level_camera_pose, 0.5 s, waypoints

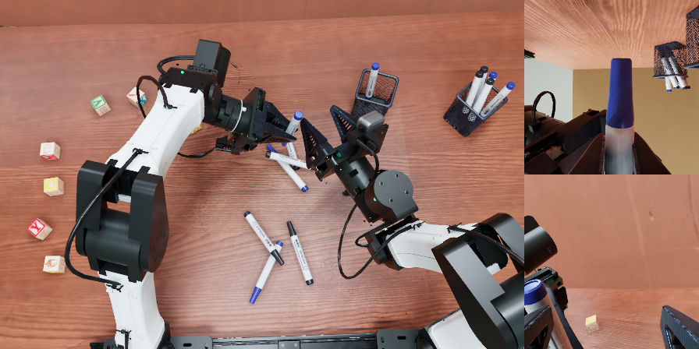R 81 682 352, -51 -10 85, 80 32 51, 66. L 28 722 349, 89 45 -11, 13 -2 99, 14. Camera 896, -3 94 35, 100 3 0
R520671338449490585580532551066 L507680337589545489513498599014

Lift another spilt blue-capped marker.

R516669335441488580574530560066 L509679336590542487514500599011
